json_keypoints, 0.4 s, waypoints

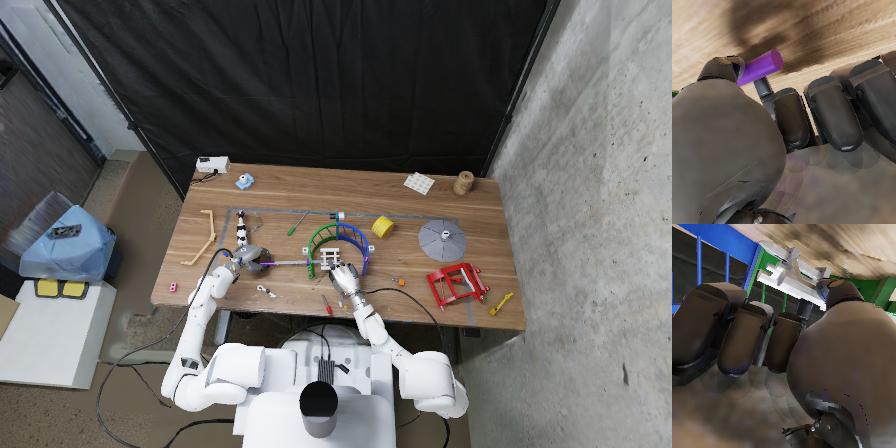R 464 32 49, 66 23 -71, -72 -6 -69, 11, tips -67 -153 227, -66 -171 228, -31 -138 134, -12 -143 127, 7 -146 125. L 480 285 28, 4 -38 -92, 100 9 0, 14, tips -49 158 217, -49 182 218, -18 147 127, 0 153 117, 17 159 112. Camera -125 -11 1378, 51 2 -86, 5 -100 1
{"right": {"points": [384.5, 3.7, 134.2, 475.1, 32.6, 59.4, 452.9, 30.7, 38.1], "thumb": [-67.1, -152.8, 226.9], "index": [-66.1, -171.1, 227.5], "middle": [-30.6, -137.6, 134.4], "ring": [-12.2, -142.6, 127.0], "little": [6.6, -146.1, 125.4]}, "left": {"points": [475.7, 330.4, 138.7, 497.4, 286.3, 27.9, 463.4, 283.2, 27.7], "thumb": [-48.9, 158.2, 217.3], "index": [-49.3, 181.8, 218.5], "middle": [-17.8, 147.0, 126.6], "ring": [-0.4, 152.9, 117.2], "little": [17.2, 158.9, 112.1]}}

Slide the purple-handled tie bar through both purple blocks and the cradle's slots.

{"right": {"points": [382.0, 0.5, 135.1, 468.4, 30.5, 56.8, 454.0, 29.1, 43.0], "thumb": [-67.2, -152.6, 227.0], "index": [-66.0, -170.9, 227.5], "little": [6.6, -146.2, 125.3]}, "left": {"points": [475.1, 311.7, 137.2, 489.0, 266.2, 26.5, 469.0, 264.6, 26.5], "thumb": [-48.9, 158.1, 217.3], "ring": [-0.4, 152.9, 117.3]}}
